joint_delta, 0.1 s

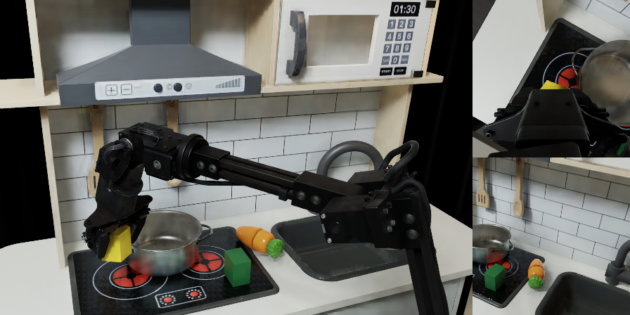R joints 35 20 -22 -4 72 11, 363 238 90, 32 14 -94, 41 -91 0, 38. Camera -184 344 425, 83 -42 -37, -44 -90 4

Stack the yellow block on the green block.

R424374647497473507462
